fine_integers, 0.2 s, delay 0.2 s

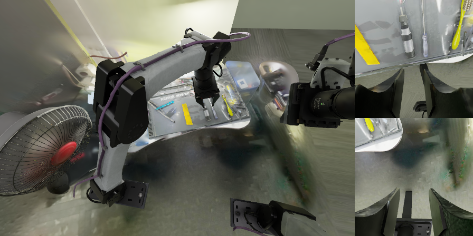R 268 -269 183, 48 1 -88, 4 -100 1, 45. L 360 -39 80, 11 -15 -98, 23 -96 17, 30. Camera 54 -2 564, 42 13 -90, 15 -99 -8
26822,-26885,18305,-30421,-585,-7813,4487,35982,-3879,8017,29513,3536,1389,3025

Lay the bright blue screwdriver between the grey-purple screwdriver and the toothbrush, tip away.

26823,-26880,18289,-30438,-556,-7792,4485,34660,5860,10479,30683,-5117,561,2925
